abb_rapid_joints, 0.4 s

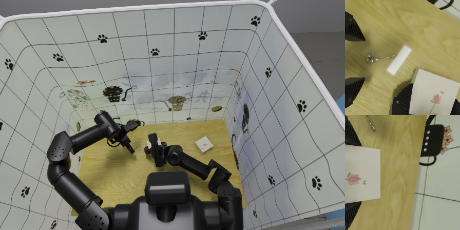R joints -36 -14 57 -100 -82 41 -69, 478 75 35, 61 18 -77, 27 -96 -1, 89. L joints -109 49 -118 -100 83 66 -14, 455 232 72, 6 -8 -99, -82 -58 0, 64. Camera -106 -13 1285, 55 -3 -84, -4 -100 0
T_ROB_R: MoveAbsJ [-36.1,-13.6,57.0,-99.7,-82.2,41.0,-69.1], vmax, fine, tool0;
T_ROB_R: g_MoveTo 88.7;
T_ROB_L: MoveAbsJ [-109.4,49.0,-117.6,-100.1,82.9,65.7,-14.0], vmax, fine, tool0;
T_ROB_L: g_MoveTo 64.2;

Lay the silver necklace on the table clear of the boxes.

T_ROB_R: MoveAbsJ [-37.1,-13.7,59.2,-98.0,-82.2,39.0,-68.1], vmax, fine, tool0;
T_ROB_R: g_MoveTo 78.6;
T_ROB_L: g_MoveTo 64.9;
